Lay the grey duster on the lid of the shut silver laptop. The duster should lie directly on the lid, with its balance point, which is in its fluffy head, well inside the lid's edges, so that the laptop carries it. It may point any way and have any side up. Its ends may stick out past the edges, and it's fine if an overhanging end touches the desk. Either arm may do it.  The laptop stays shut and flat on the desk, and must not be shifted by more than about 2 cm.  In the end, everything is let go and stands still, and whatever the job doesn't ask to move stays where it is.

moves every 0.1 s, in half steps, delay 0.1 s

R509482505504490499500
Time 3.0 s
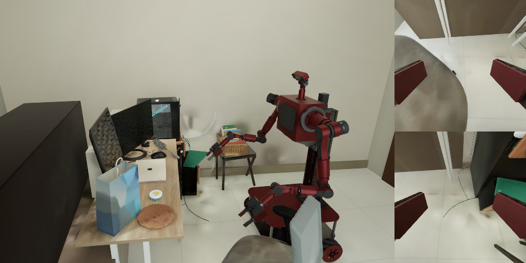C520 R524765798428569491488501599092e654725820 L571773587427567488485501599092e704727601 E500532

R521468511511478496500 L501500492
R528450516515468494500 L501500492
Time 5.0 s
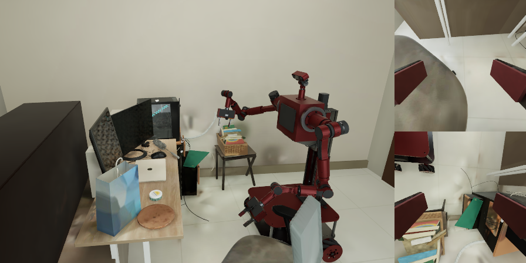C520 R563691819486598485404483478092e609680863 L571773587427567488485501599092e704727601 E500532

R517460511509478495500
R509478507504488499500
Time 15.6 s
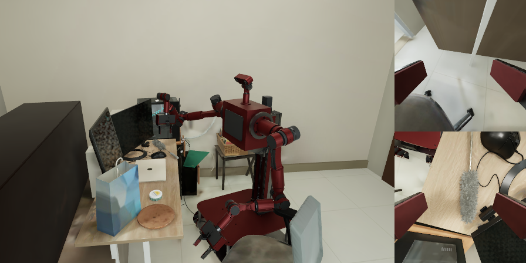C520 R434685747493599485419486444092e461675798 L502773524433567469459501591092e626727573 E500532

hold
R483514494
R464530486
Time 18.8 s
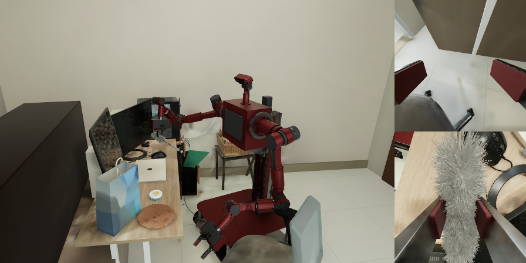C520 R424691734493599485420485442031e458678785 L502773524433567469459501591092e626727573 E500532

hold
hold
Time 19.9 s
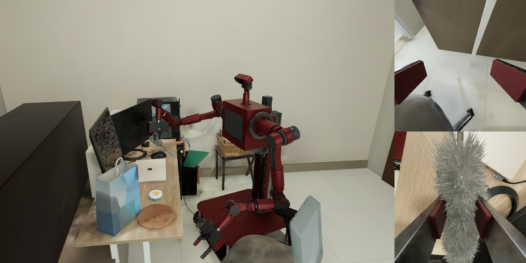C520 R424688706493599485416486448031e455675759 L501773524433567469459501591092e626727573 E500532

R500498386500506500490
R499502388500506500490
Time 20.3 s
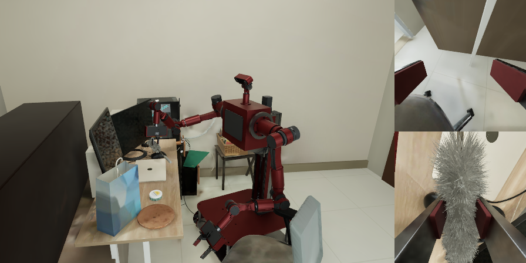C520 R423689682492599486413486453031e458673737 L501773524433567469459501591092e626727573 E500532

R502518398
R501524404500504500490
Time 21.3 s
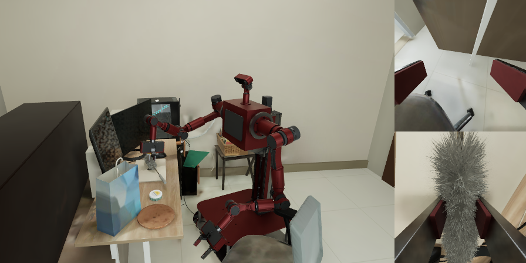C520 R421705650491599486411486456030e472673710 L502773524433567469459501591092e626727573 E500532

R502512496
hold
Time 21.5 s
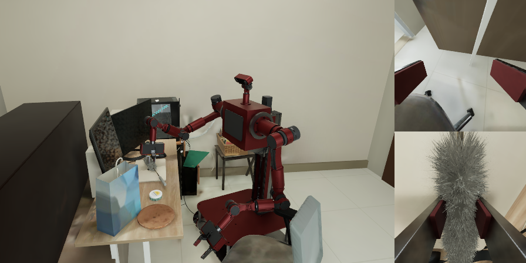C520 R421707650491599486411486456030e473674709 L502773524433567469459501591092e626727573 E500532

hold
hold
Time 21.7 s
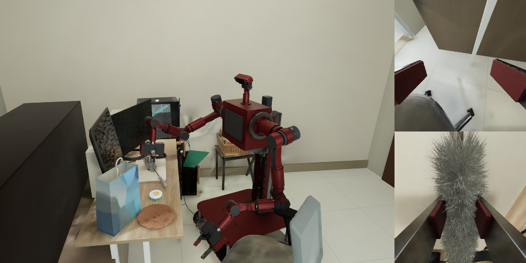C520 R421708650491599486411486456030e473674709 L502773524433567469459501591092e626727573 E500532

R500500500500500500540
R500500500500500500540
R500500500500500500540
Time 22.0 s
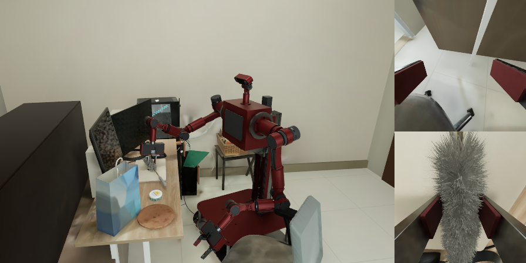C520 R421708650491599486411486456070e473674709 L502773524433567469459501591092e626727573 E500532

R500500500500500500523
R500500500500500500512
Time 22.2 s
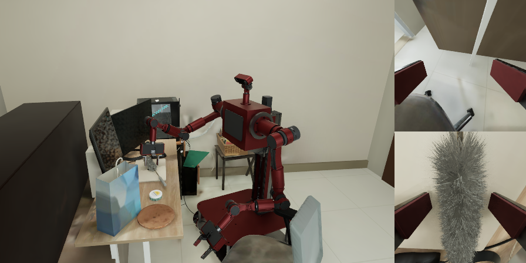C520 R421708650491599486411486456090e473674709 L502773524433567469459501591092e626727573 E500532

hold
hold
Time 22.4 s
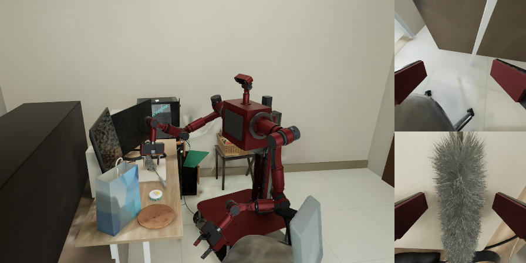C520 R421708650491599486411486456091e473674709 L502773524433567469459501591092e626727573 E500532

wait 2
R503480503
R506462507
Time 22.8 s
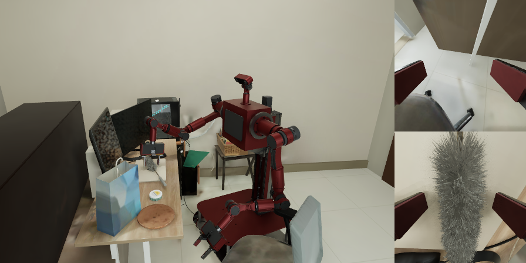C520 R421707650491599486411486456091e473674709 L502773524433567469459501591092e626727573 E500532

R508446510
R516434514
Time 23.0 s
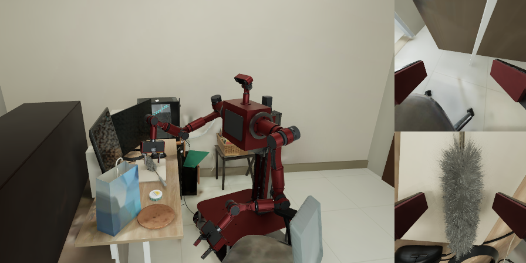C520 R422701651491599486411486456091e472672709 L502773524433567469459501591092e626727573 E500532

R520432518
R525436522
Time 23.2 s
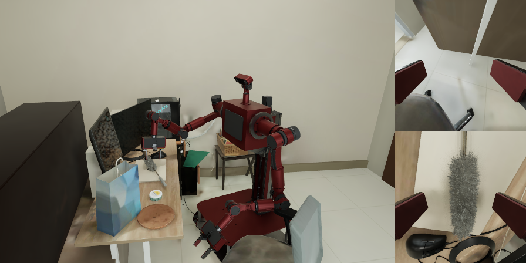C520 R424695653491599486411486456091e472670708 L502773524433567469459501591092e626727573 E500532

R530448522
R530456522
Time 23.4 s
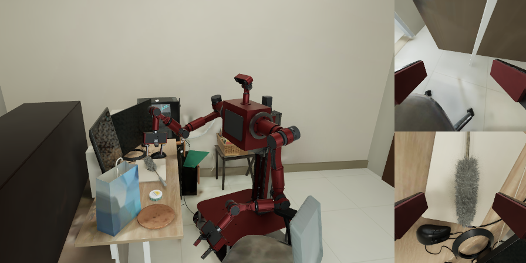C520 R427689655491599486411486456091e474669705 L502773524433567469459501591092e626727573 E500532

R525464522
R524470520
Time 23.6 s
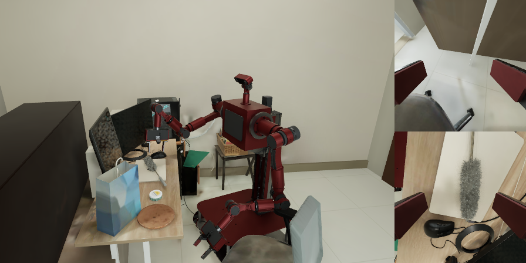C520 R430683658491599486411486456091e475668703 L502773524433567469459501591092e626727573 E500532

R513484510
R504498502
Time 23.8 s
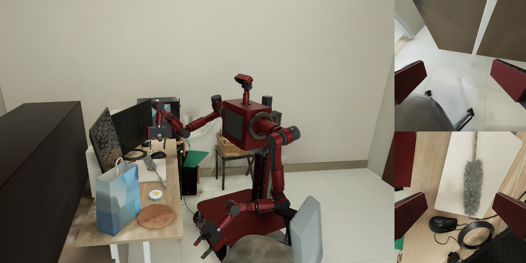C520 R432681659491599486411486456091e475668703 L502773524433567469459501591092e626727573 E500532

hold
hold
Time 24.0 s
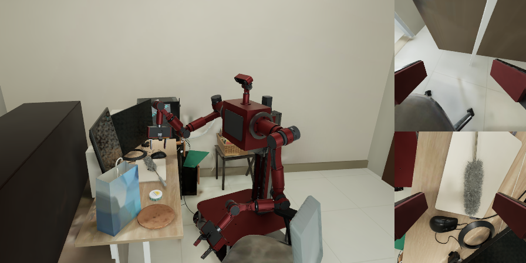C520 R432681660491599486411486456091e476668703 L502773524433567469459501591092e626727573 E500532

hold
hold
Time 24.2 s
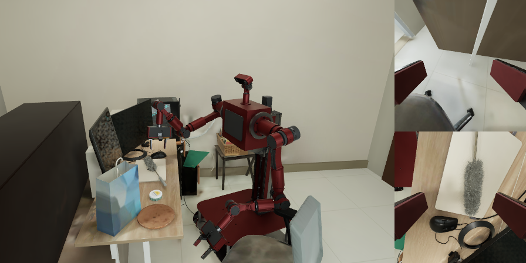C520 R432681660491599486411486456091e476668703 L502773524433567469459501591092e626727573 E500532

hold
hold
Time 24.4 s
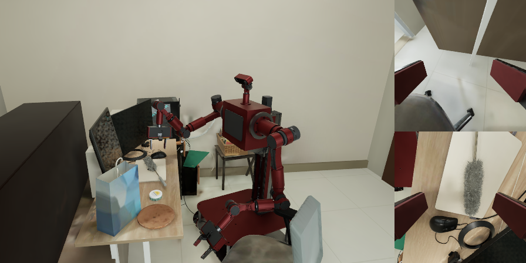C520 R432681660491599486411486456091e476668703 L502773524433567469459501591092e626727573 E500532

hold
hold
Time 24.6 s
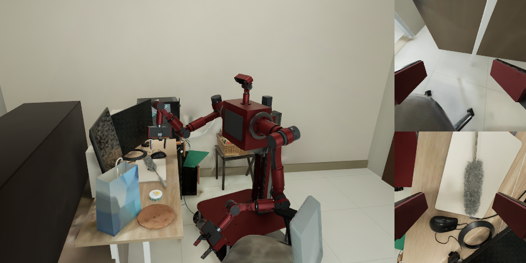C520 R432681660491599486411486456091e476668703 L502773524433567469459501591092e626727573 E500532

hold
hold
